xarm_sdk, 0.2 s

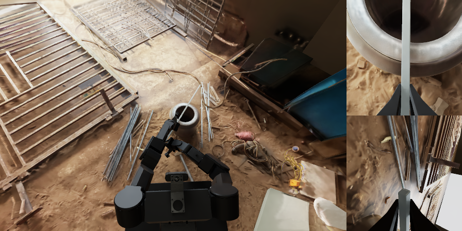R 491 55 214, 43 71 -56, 30 47 83, 14. L 641 -33 218, 45 -27 -85, -52 -86 0, 10. Camera -111 28 1559, 53 -3 -85, -5 -100 0
right.set_servo_cartesian([490.6, 55.1, 213.6, 124.0, -1.0, 148.4])
right.set_gripper_position(116)
left.set_servo_cartesian([641.2, -33.2, 217.8, -180.0, -31.4, -31.1])
left.set_gripper_position(84)

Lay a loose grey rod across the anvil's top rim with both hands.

right.set_servo_cartesian([488.6, 52.1, 207.8, 124.7, -1.8, 147.9])
right.set_gripper_position(0)
left.set_servo_cartesian([635.5, -39.3, 211.9, -180.2, -30.5, -31.2])
left.set_gripper_position(0)
